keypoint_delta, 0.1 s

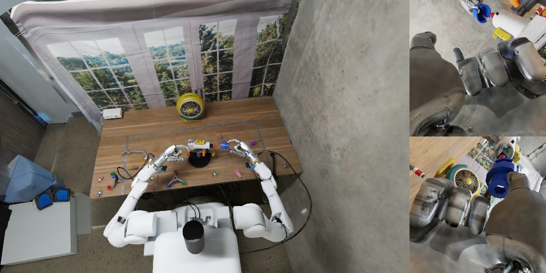R 138 1201 704, -99 12 11, -11 -5 -99, 35, tips -39 -143 239, -37 -190 240, -11 -149 138, 8 -150 135, 27 -154 126. L -112 1117 603, 98 8 -20, 20 -7 98, 34, tips -54 145 233, -53 188 233, -27 152 133, -6 155 129, 17 164 122. Camera 1406, -1 84 55, 100 1 0

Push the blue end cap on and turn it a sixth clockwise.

R476513506496497464504500534i500500500r500500500 L500500500501500505499500496t500500500i500500500
